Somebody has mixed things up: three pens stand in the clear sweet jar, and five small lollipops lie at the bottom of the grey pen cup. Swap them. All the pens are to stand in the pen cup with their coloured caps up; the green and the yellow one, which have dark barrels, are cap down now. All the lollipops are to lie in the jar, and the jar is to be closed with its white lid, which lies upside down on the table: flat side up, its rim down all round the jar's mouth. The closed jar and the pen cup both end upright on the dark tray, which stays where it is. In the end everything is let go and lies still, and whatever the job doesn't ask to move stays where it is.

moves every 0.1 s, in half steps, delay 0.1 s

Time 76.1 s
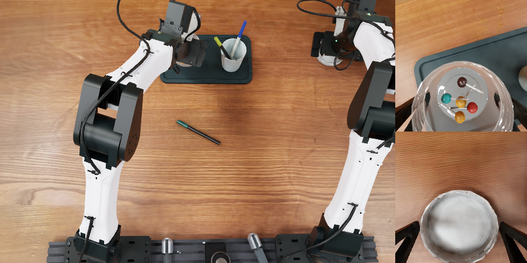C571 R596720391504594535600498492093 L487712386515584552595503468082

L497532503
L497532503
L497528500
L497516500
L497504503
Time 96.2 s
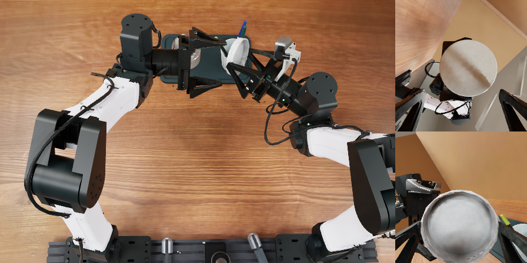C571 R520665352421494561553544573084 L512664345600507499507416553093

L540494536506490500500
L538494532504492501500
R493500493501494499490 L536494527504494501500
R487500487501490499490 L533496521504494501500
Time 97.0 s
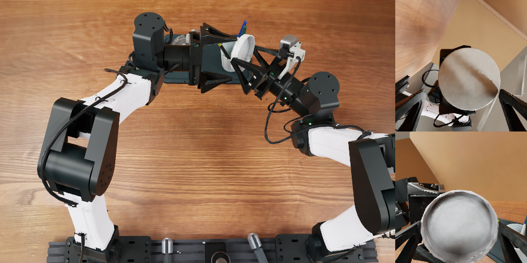C571 R523665355425494566557545569084 L517665349600506500506414550093

R484500487501488499490 L523496511
R484500487501490499490 L523496511
R484500487501490499490 L523496511
R486500489501490499490 L523496511
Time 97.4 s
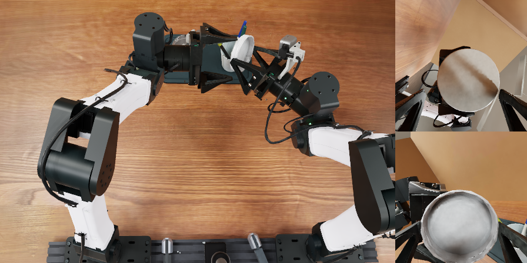C571 R521665353422494563554545571084 L518665349600507501505414551093

R506498506 L517494511
R527496524501516501490 L500488517504494501500
R529496528501518501490 L493486516504494501500
R524496524501518501490 L492490509
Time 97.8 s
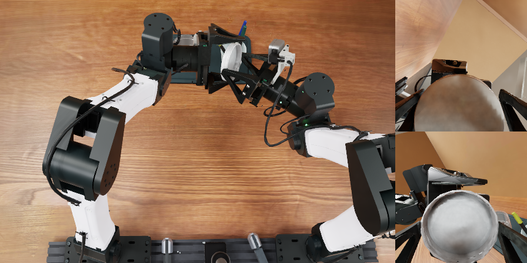C571 R516666349416495554547544577084 L521666349600508501506415552093

R523498522500516500490 L492492506
R517498520499514501490 L494490503
R511498514500510500490 L496492501
R507498507 L494492500
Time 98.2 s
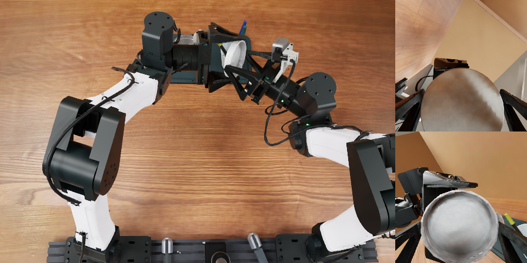C571 R519665351419494559551544574084 L522666350600508502506415552093

R503498503 L494494500
L496494499
L499494499
L500494497
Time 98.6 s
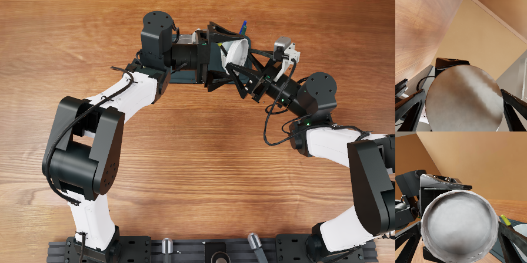C571 R519665352421494561553543573084 L521666350600508502506414551093

L500494497
L500494497
L500494497
L500494497
L500494497
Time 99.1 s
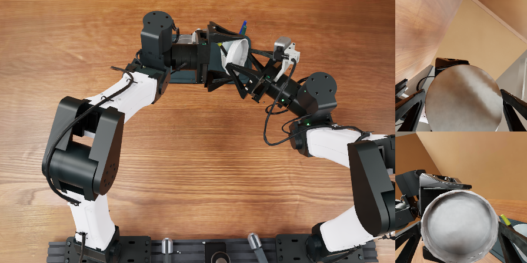C571 R520665352421495561553543573084 L521666350600508502506414551093

hold
hold
hold
hold
L501500499499500499460
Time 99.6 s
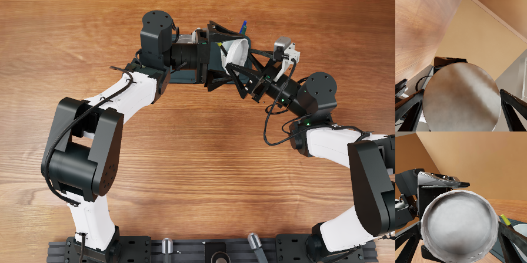C571 R520665352421495561553544573084 L521665350600508502506414550093

L501500499499500499460
L501502499499500499460
L501502499497500500460
L500504500497500500460
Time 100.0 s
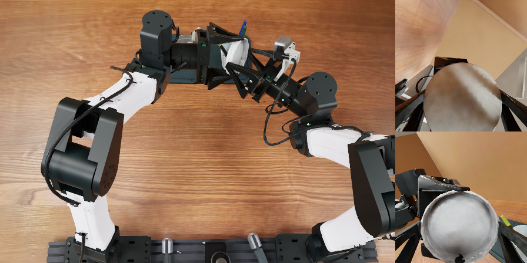C571 R520665352421494561553543573084 L521665350600508502506413550084

R500504500 L500504500
hold
R500504500 L501504499
L500504500
R500504500
R500504500 L501504499
hold
L500504500
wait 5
R500504500499500501514
R500504500500500500510
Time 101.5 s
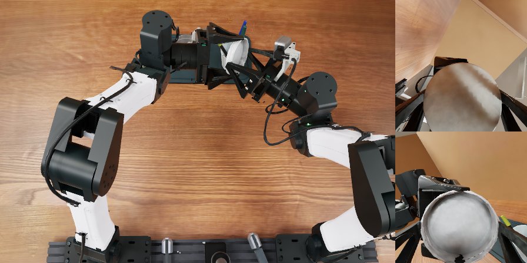C571 R520665352421494561553543573084 L521665350600508502505414550084

R500504500500500500509
L500504500
L499504499
L500504500
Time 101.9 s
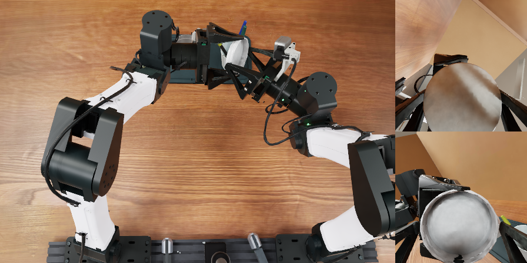C571 R520665352421494561553543573093 L521664350600507502505415552084

R525486494501504501500 L476510507501500501490
R551470488506508503500 L452516515499500501490
R572474467501506501500 L432528512503496503490
R583480450496506501500 L425534505510494504490
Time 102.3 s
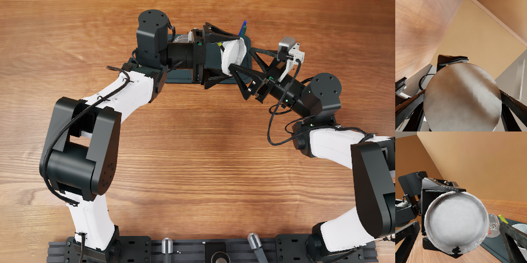C571 R524664352422494563554543572093 L517665351600508503505415553084

R574478433 L429540501530486512490
R564472426499494499500 L434530502550480518490
R536476437501488499500 L435514503581474526490
R509484450501484499500 L435510506598470532490
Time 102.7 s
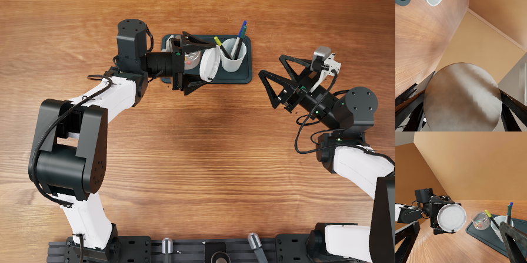C571 R538659344426494566558544569093 L506674351598513512507411545084

R494500466497486500500 L438522503601468543490
R494504477496490499500 L436536505595468549490
R497502483497494500500 L435540506591470559490
R501498487 L432540509588470564490
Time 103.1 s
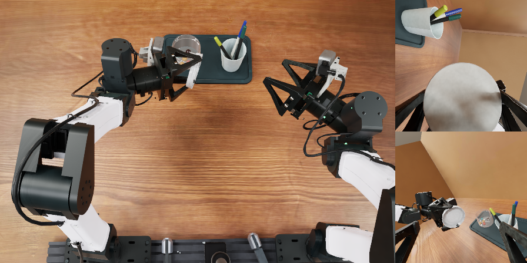C571 R538659341422494562554544572093 L497681349592521532521402506084

R501498490 L431540508586474570490
R501496490 L429542506581476574490
R500498492 L428542508579480580490
R500498494 L425540508574482584490
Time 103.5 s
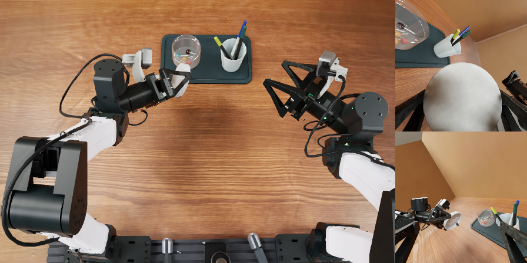C571 R538658340421494561553543573093 L487690348579533552551418475084

L425540508569486590490
L424540506563488593490
L441544506555494593490
L456550505548500591490
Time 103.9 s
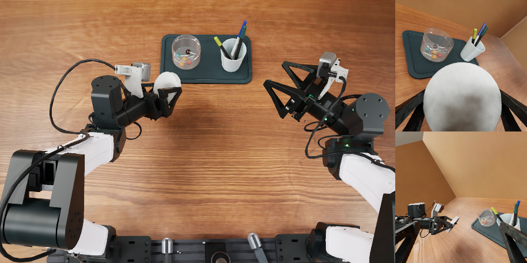C571 R538658339421494561553543573093 L476699347558544568581461456084

L468532527540500579490
L481516548536500566490
L488510552523498545490
L495500551516496530490
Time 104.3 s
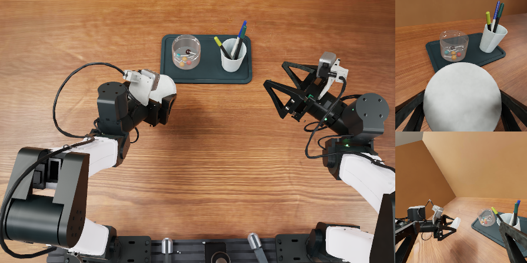C571 R538658339421494561553544573093 L472703350545549575587493452084

L499492535511496517490
L502492524507498510490
L500494517506498508490
L502492516506498506490
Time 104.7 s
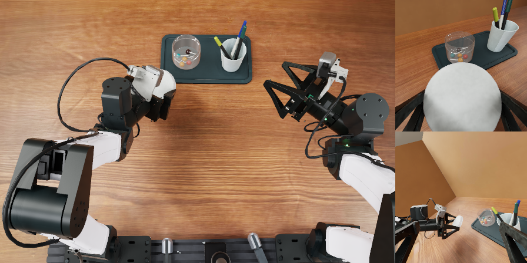C571 R538658339421494561553544573093 L471704354541549577588502452084

L502494516504498504490
L504494516
L502494513
L501494507
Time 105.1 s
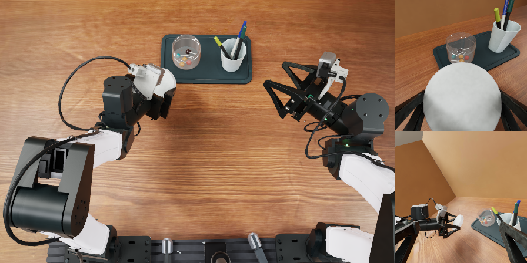C571 R538658339421494561553544573093 L471704355540549578588504453084

L501496504
L500498503
hold
hold
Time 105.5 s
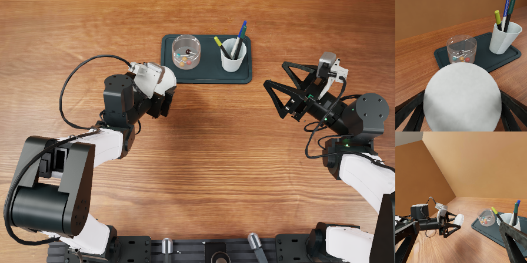C571 R538658339421494561553544573093 L472703356539549578588505453084

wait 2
L504510507494500500490
L511520514489500500490
L524520538486500500490
L536518558489498500490
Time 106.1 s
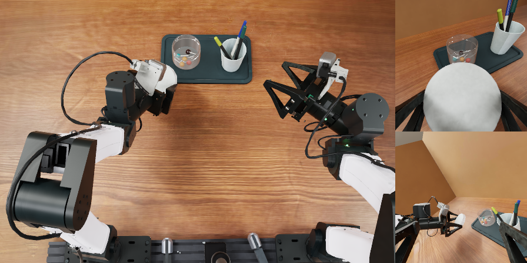C571 R538658339421494561553544573093 L473704358539551577588504453084

L545510580494498500490
L547510589494496500490
L542508583496496499490
L537500573500496497490
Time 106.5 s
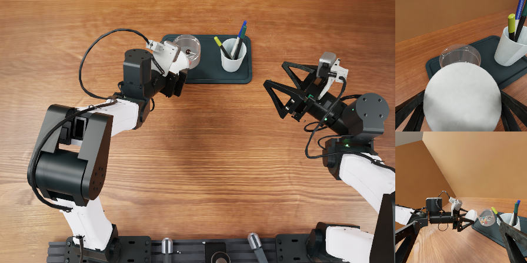C571 R538658339421494561553544573093 L481706372539553575587505451084

L525498552501496499490
L516500535
L507506515
L504508504
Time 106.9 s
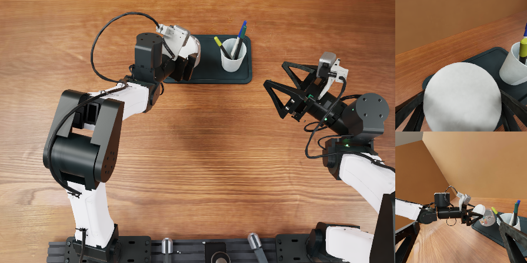C571 R538658339421494561553544573093 L485704382539551577587506451084

L503510497
L501510496
L501510496
L501510496
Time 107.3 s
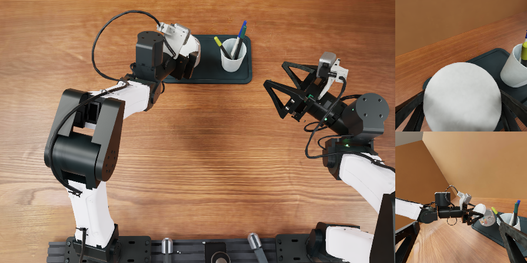C571 R538658339421494561553544573093 L485704382539551577587506452084

L500508497
L501506499
hold
hold
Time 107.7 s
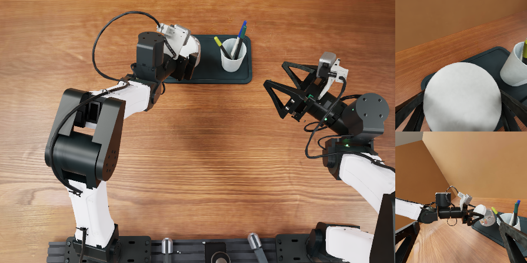C571 R538658339421494561553544573093 L485705382539552576588505452084

hold
hold
L501500504
L503500506501500499490
L507500513
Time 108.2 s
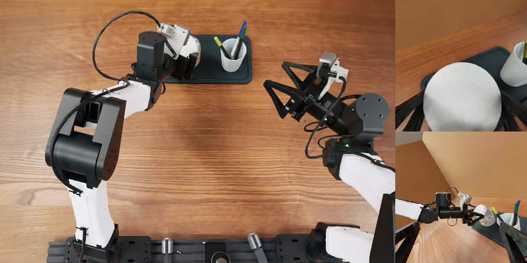C571 R538658339421494561553544573093 L486705382539552576588504452084

L510500515500498497490
L513500521497500503490
L511502520492502509490
L509504520486504514490
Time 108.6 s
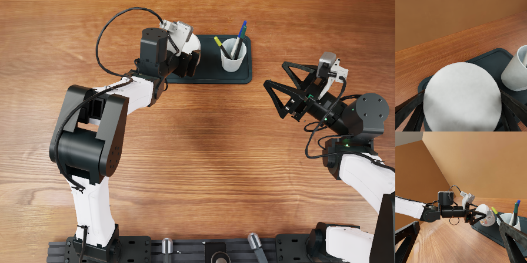C571 R538658339421494561553544573093 L487706385538554575588503453084

L506504517480504517490
L504504516476504521490
L504506513473504521490
L503508514475502520490
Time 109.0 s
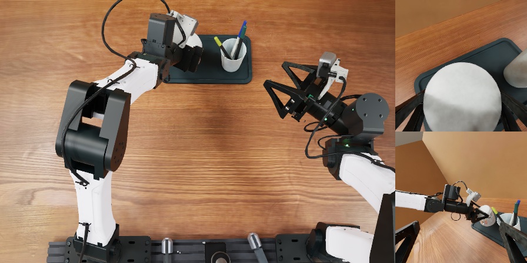C571 R538658339421494561553544573093 L488708386533570563588502452084

L503512514476502519490
L502514510482502516490
L502512510487502513490
L499508507494502509490
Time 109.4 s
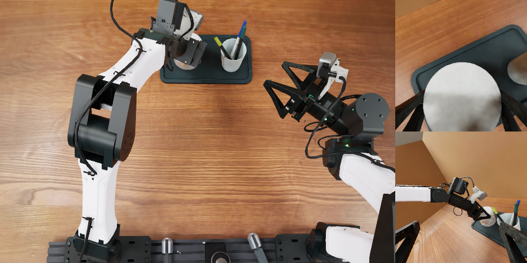C571 R538658339421494561553544573093 L489710386526582550587502452084

L499506507500502506490
L499504501
L500504500
hold
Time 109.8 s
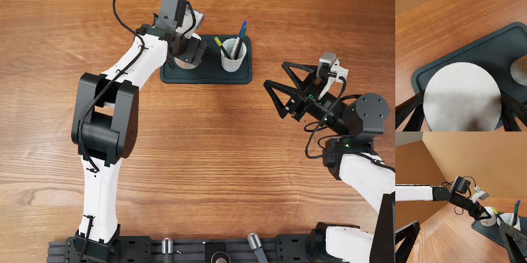C571 R538658339421494561553544573093 L488711387524584549588503452084

hold
hold
hold
hold
hold
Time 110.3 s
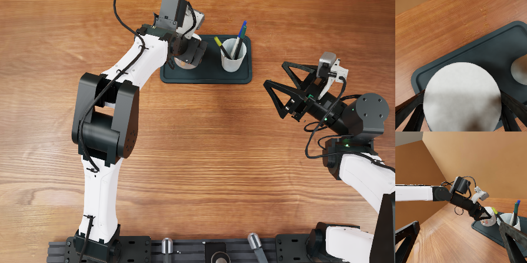C571 R538658339421494561553544573093 L488711387524584549587503451084

hold
hold
L500502500500500500514
L500500500500500500510
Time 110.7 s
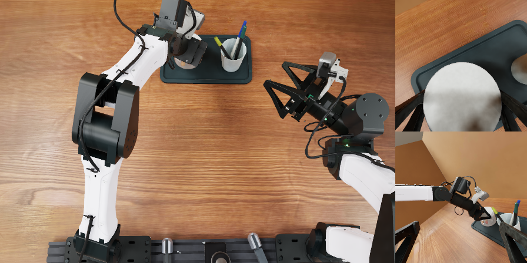C571 R538658339421494561553544573093 L488711387524584549587504451085

L499500501500500500509
hold
hold
hold
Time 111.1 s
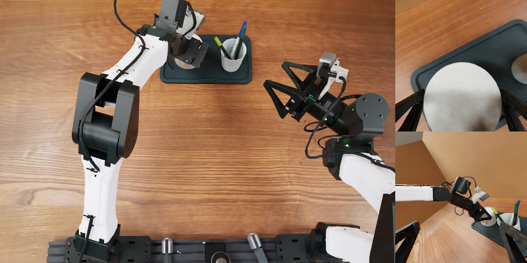C571 R538658339421494561553544573093 L488711387524584549587504451093

L489484492
L477470480
L471444469
L467416459
L469384461504498499500
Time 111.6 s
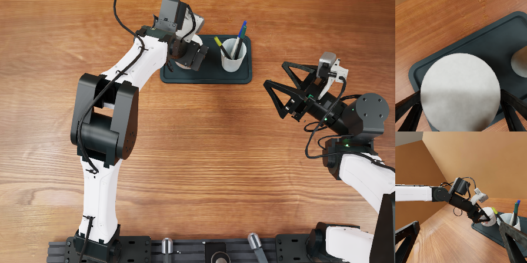C571 R538658339421494561553544573093 L487711384523586546586504450093

L470374459506498497500
L474396475506498497500
L482420490506498497500
L486450500504496496500
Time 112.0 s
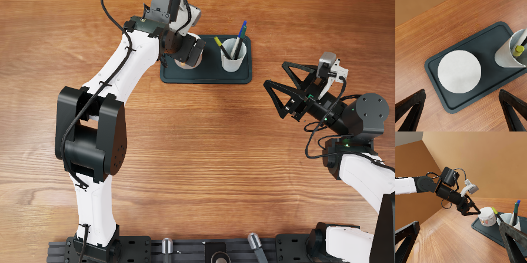C571 R538658339421494561553544573093 L485696378523585546586504449093

L487458504507496496500
L486464503506496497500
L486464503506496497500
L486464503506496497500
L486464503506496497500
L487466502506498497500
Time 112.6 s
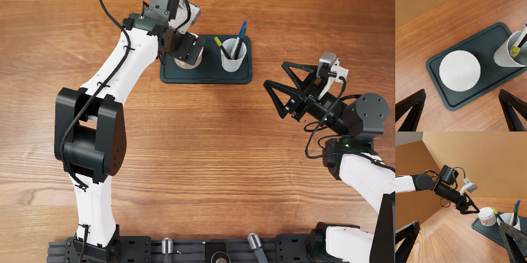C571 R538658339421494561553544573093 L485694378523586546586504450093

L493470501506498497500
L497480500
L501494499
L501504499
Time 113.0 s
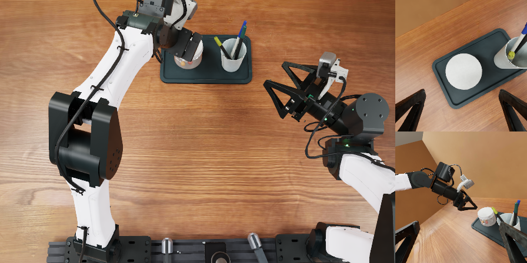C571 R538658339421494561553544573093 L483690379523584549587505451093

L501504499
L501504499
L501504499
L501504499
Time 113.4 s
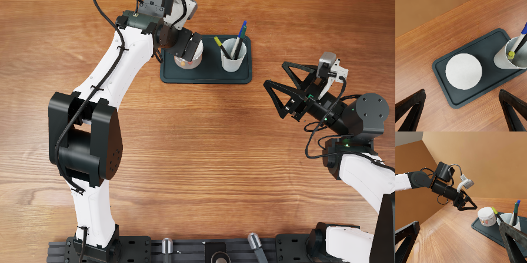C571 R538658339421494561553544573093 L483690379523584549587505451093

L501504499
L501504499
L501504499
L501504499
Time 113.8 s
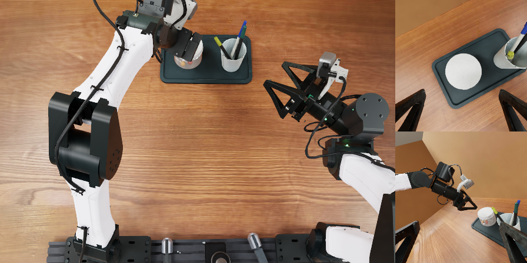C571 R538658339421494561553544573093 L483690379523584549587505451093

hold
L500504500
L500504500
hold
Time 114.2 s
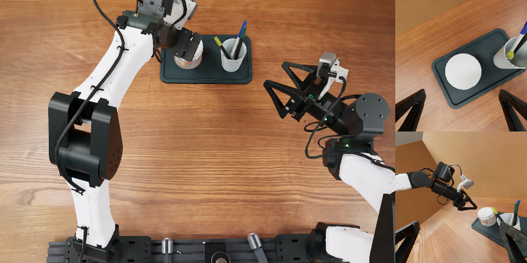C571 R538658339421494561553544573093 L483690379524584549587504451093

L500504500
L500504500
done
